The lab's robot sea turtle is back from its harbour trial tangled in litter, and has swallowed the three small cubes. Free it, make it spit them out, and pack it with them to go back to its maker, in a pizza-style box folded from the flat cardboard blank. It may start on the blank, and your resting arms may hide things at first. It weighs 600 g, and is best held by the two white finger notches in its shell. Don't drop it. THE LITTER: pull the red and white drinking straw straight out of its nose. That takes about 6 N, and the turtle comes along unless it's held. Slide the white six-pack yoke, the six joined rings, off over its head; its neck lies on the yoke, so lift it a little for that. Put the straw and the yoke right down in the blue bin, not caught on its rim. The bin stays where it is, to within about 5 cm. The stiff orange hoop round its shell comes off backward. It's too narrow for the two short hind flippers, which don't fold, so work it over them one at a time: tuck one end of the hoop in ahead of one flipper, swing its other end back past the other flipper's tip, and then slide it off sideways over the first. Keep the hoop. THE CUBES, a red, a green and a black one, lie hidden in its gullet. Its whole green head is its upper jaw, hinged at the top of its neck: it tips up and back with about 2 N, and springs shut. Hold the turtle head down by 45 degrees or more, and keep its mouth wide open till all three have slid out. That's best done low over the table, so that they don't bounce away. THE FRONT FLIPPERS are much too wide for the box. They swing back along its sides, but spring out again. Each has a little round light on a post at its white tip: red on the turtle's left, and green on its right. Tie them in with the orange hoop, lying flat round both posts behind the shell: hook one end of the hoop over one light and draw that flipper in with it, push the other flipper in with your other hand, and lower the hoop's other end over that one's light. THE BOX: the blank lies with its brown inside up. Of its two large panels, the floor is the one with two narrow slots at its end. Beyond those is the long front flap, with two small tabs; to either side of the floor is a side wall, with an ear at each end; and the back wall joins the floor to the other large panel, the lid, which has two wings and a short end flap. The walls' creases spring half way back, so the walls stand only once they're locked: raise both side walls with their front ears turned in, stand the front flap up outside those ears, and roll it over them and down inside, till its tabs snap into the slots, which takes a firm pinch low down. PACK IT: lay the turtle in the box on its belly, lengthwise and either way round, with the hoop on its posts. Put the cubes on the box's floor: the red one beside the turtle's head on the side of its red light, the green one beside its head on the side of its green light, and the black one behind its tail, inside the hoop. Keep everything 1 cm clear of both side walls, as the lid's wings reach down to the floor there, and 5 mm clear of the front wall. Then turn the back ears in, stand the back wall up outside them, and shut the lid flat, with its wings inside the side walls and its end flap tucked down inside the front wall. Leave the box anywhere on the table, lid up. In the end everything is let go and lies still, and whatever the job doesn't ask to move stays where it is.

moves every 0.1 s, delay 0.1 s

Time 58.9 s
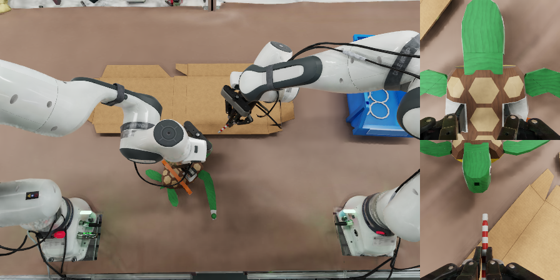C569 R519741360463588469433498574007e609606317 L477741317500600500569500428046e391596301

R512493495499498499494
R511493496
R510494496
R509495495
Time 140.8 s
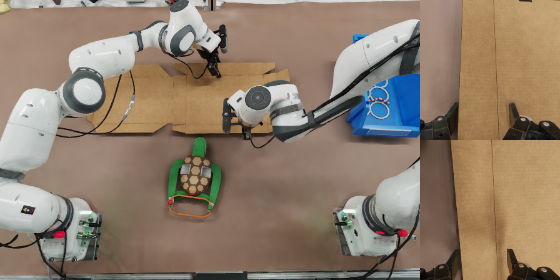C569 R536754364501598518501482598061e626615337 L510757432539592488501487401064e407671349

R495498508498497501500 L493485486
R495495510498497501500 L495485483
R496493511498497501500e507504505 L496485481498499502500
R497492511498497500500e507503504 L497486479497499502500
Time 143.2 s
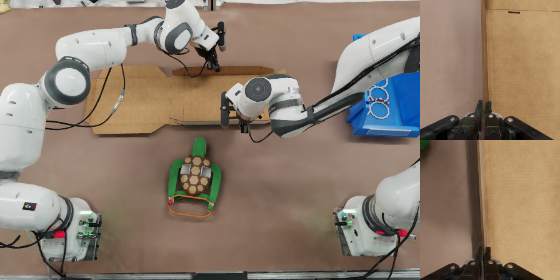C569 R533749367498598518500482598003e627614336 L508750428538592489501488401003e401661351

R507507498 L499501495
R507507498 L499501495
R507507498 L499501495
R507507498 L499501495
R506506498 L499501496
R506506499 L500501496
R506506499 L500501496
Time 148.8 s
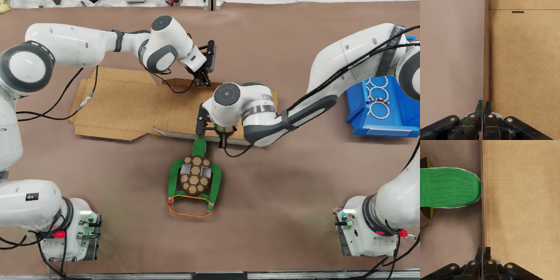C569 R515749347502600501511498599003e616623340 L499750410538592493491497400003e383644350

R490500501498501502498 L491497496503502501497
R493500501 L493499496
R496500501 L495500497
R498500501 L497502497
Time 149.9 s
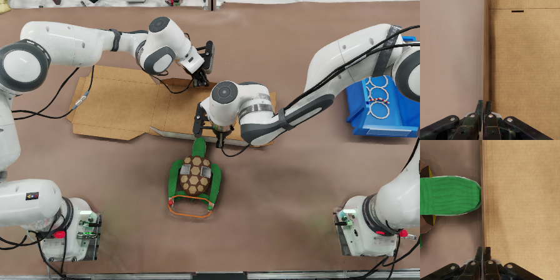C569 R512749347500600500512500599003e615624341 L497749409538592496489500401003e382642350

L499501498
L499501498
L500501498
L500501498
L500501498
L500501498
L500501498
L500501498
L500501498
L500500498
R501500502500500501524 L500500498
R501500502500500501523 L500500498
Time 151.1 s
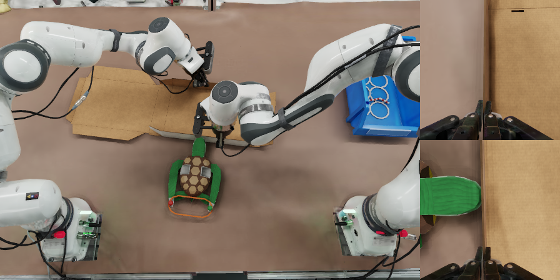C569 R512749347500600499512501599003e615624341 L496749409538592496489500401003e382642350

R501500501500500501523
R501498499500499500511
R500497497 L500497503
R500496497 L500497504
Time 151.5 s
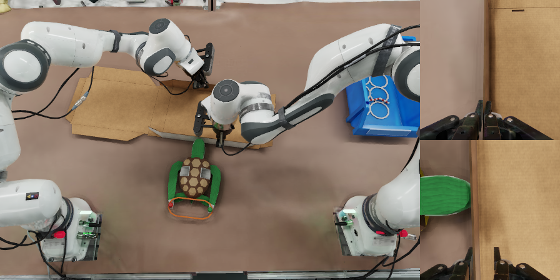C569 R512750348499600499513501599026e616624341 L496750408537593495489499401003e382642350

R500496497 L501497504
R501496497 L501497504
R501496497 L501497504
R501496497 L501497503
R501496497 L501497503
R501486497 L501498503
R501477497 L501498503
R503467497501498499500 L501498503
R506462498501497498500 L501498503
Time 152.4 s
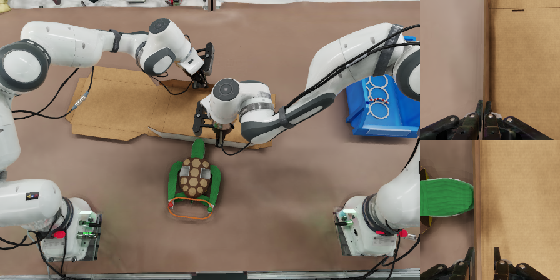C569 R511748348498600498511502599026e617623341 L496750408537593495489499401003e382641350

R514465497502489498500 L501498503
R521471495502482498500 L501498503
R527481492502477498495 L501498503
R531490489502475497495 L501498503
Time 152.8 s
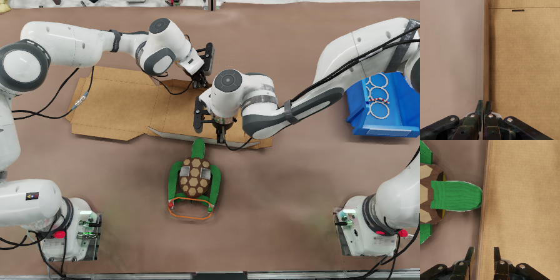C569 R511739348497600498499502600026e621620340 L496750408537593495489499401003e382641350

R532496488502474497493 L501498503
R532498488503474497500 L501499503
R531498490504473498495e518483488 L501499503
R530498492505473498500 L501499502
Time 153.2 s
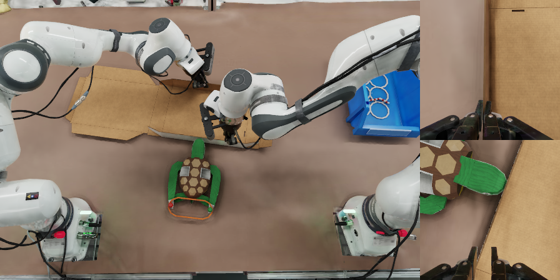C569 R519738344498600495470504595019e628618340 L496749408537593495488500401003e382641349

R529497494505473499495 L501500502
R528497494506472499500 L501500502
R527498494506472500500 L501500502
R527499494506472500500 L501500502
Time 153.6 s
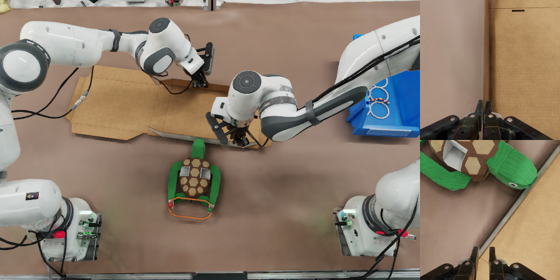C569 R524737343499600495448504585015e632617340 L496749408537593495488500401003e382641349

R527500494505472500495 L501500502
R526500494505472500495 L501500502
R526500493505472500493 L501500502
R525500492504472500500 L501500502
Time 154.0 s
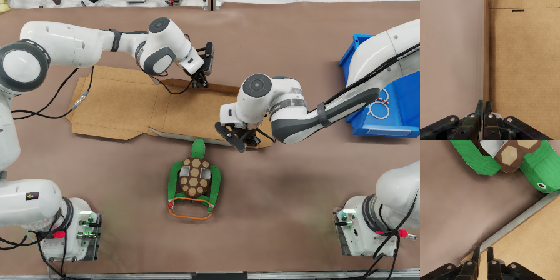C569 R531737341499600496426502567010e638616339 L496749408537593495488500401003e382641349

R524500491504472500495
R524501491503472500500
R524501491503473500495 L502501500
R524501490502473500500 L502501499
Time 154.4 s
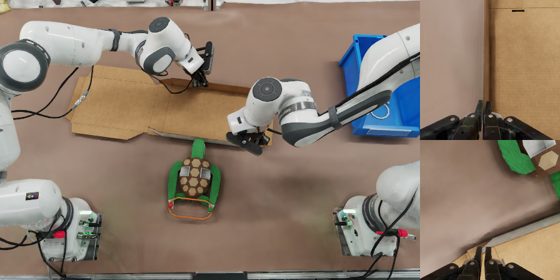C569 R537737340500600498410501543005e644615338 L496749409537593496489500401003e382641349

R523506490502473500500 L502501499
R521511490502474500500 L502501499
R515522491501482501500 L502501499
R509529492501489501500 L502501499
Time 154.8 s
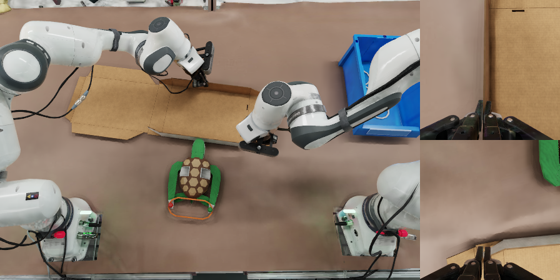C569 R543739339500600499402501519003e649616338 L496749409537593496489500401003e382641349

R504533495501495501490e491511511 L502501499
R500535497500497501498e486511512 L502501499
R499526505 L502501499
R498516513 L502501499
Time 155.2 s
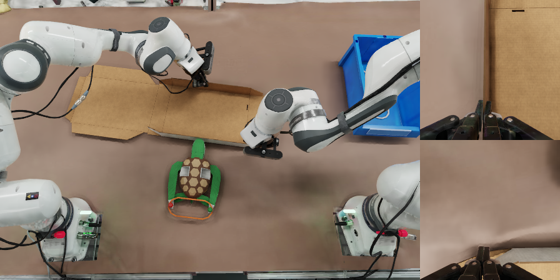C569 R546747338500600498401501513001e649619341 L496749409537593496489500401003e382641349

R497507521 L502501499
R496503524 L502501499
R496502518 L502501499
R496503515 L502501499
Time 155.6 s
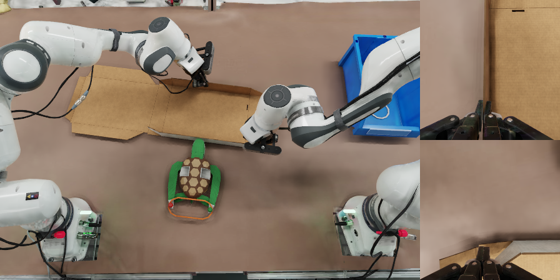C569 R546749344500600498401501513001e648620342 L496749409537593496489500401003e382641349

R496503512 L502501499
R496503511 L502501499
R496503508
R496503507
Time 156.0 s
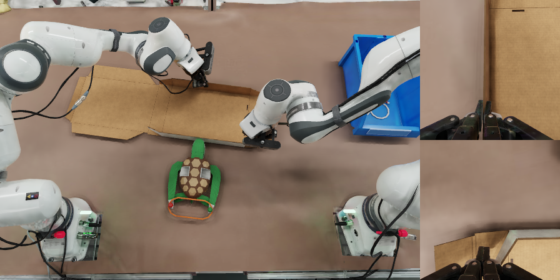C569 R545749348499600498401500513001e648621343 L496749409537593495489500401003e382641350

R495503507 L502499500
R494503507 L502499500
R493503507
R494503505
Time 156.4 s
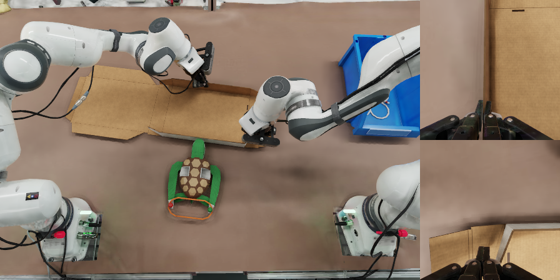C569 R544749351499600498401499513001e648622343 L496749409537593495489500401003e382642350

R496503502
R498504500
R499504498
R499503498
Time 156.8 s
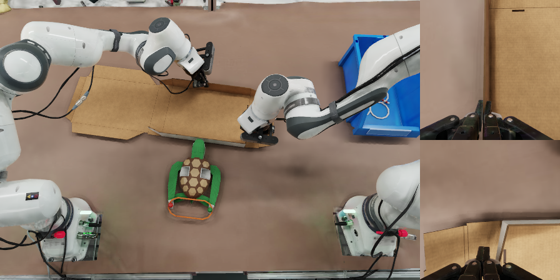C569 R544749352499600498401499513001e647623344 L496749409537593495489500401003e382642350

R499503498
R499503498
R499503498
R499503498
R498503499
R498502500
R499501501
R500501502
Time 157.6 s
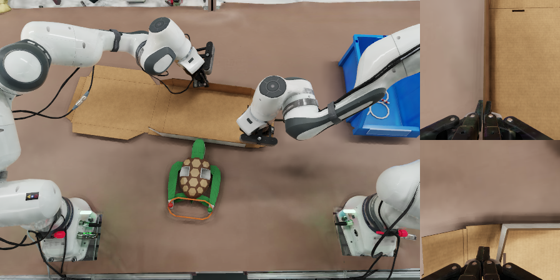C569 R543750351500600498401500512001e647623344 L497749409537593495489499401003e382642350

R500501502
R500501502
R500501502
R500500502
R500500502
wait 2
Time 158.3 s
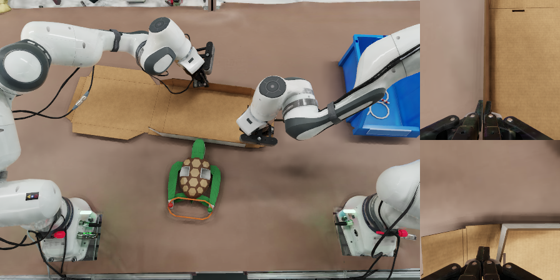C569 R543750351500600498401500512001e646623345 L497749409537593495489499401003e382642350

hold
hold
R497500505
R493500510
R497490511
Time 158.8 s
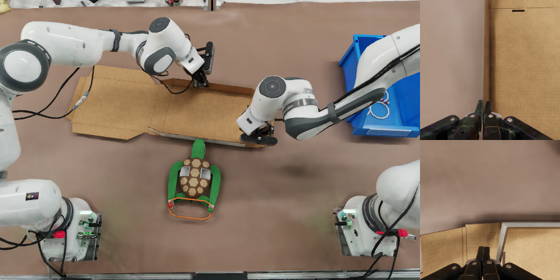C569 R543750352500600499401500511001e647623345 L497749409537593495489499401003e382642350

R503480510
R508469507
R513460504
R516465514
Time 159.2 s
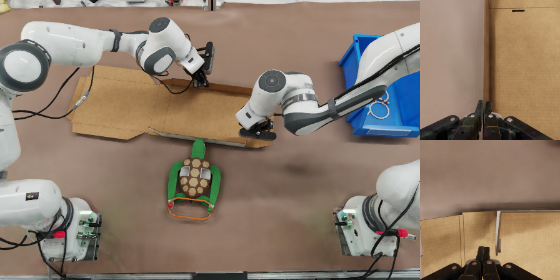C569 R542744357499600501401499513001e649623344 L497749409537593495489499401003e382642350

R517474525
R516485524
R513492529
R510494532
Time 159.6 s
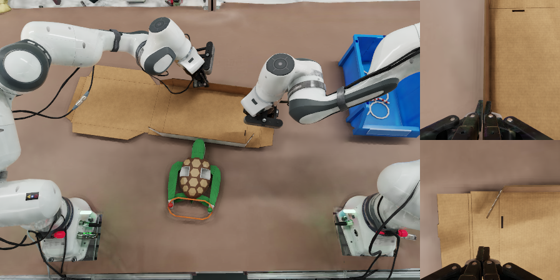C569 R546738365499600502401499513001e654622342 L497749409537593495489499401003e382642350

R508497530497499499500
R507498533497499499500
R506498535496499500500
R504498531496500500500
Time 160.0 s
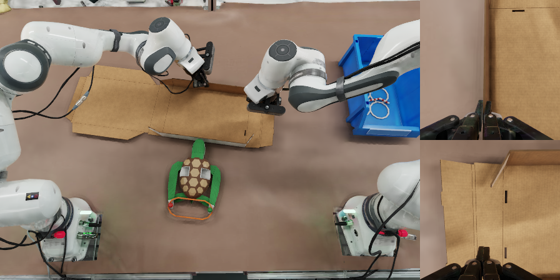C569 R549738377500600503401500512001e655623343 L497749409537593495489499401003e382642350

R503499533495500501500e494506506
R502499534495499501500
R502498532496499500500
R501497534496499500500
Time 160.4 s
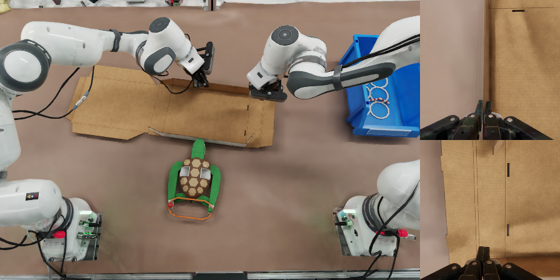C569 R552738390500600503401500513001e655626345 L497749409537593495489499401003e382642350

R501497536496499501500
R500497532496499501500
R500504533496499501500
R500510533496499501500
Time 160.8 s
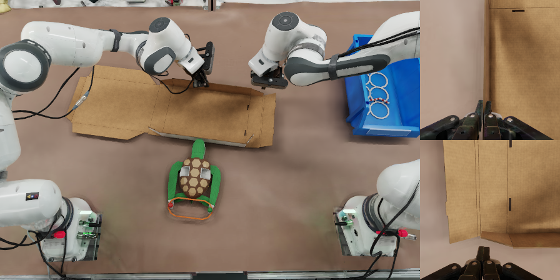C569 R554738402501600503401501513001e653629347 L497749409537593495489499401003e382642350

R497509522496499502500
R495515511496499502500
R493520502497499502500
R493523496
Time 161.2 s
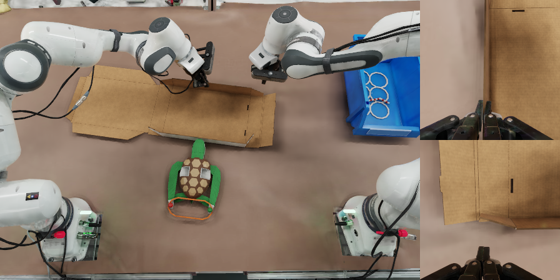C569 R555744409501600500401501513001e651634351 L497749409537593495489499401003e382642350

R493524494
R491515490
R490507485
R490499480
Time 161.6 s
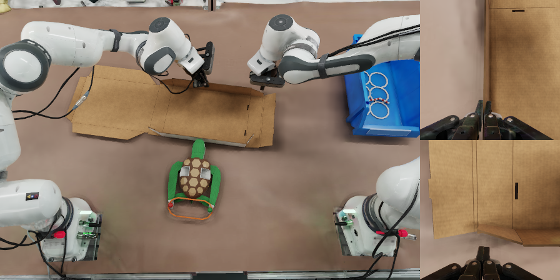C569 R555751407502600498401502512001e650637352 L497749409537593495489499401003e382642350

R491495476e499483492
R491493475e498481491
R491491476
R491490479503501500500
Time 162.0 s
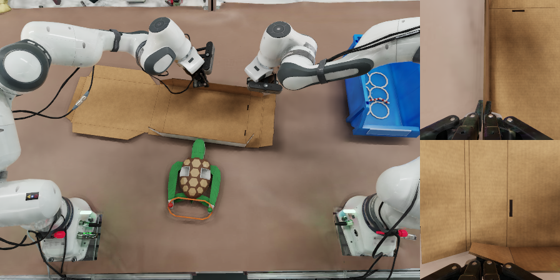C569 R551753401500600497401500511001e650638352 L497749409537593495489499401003e382642350

R490489481503501499500
R488490482503501499500
R486491483503500500500
R494480484503500500500
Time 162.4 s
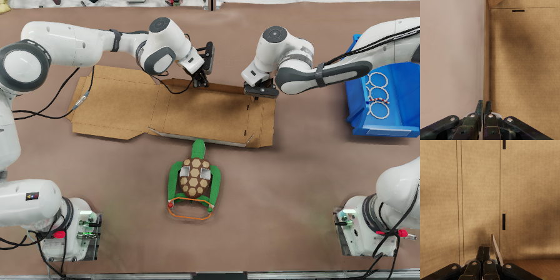C569 R547753395500600497401500511001e648636352 L497749409537593495489499401003e382642350

R503470485
R514461482503501502500
R524456477503502504500
R533463468503502508500
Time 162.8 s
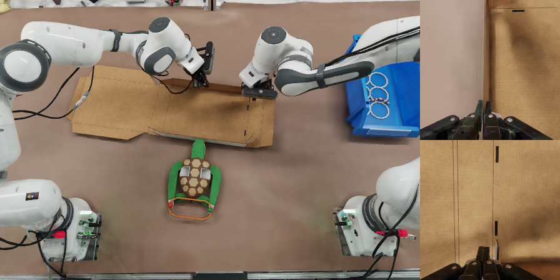C569 R546747393498600499401498510001e650634350 L497749409537593495489499401003e382642350

R539472459502502513500
R537484460501502512500
R538489457501502513500e548468456
R536491457503501514500e547473454
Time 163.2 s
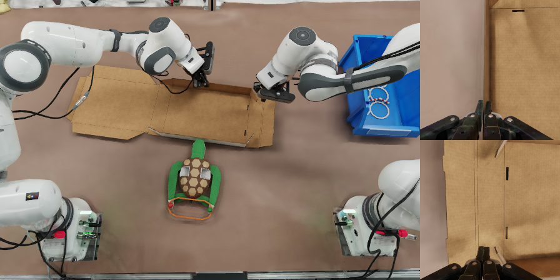C569 R554739386486599500402486512001e665627342 L497749409537593495489499401003e382642350

R529492463504500511500
R532498463504499510500
R531503466503499509500
R525505473503500507500
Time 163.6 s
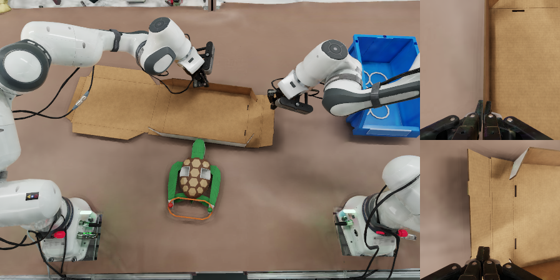C569 R562738377472596502405472512001e678624333 L497749409537593495489499401003e382642350

R520510479502500505500
R515514485501500503500
R512517489
R509512492
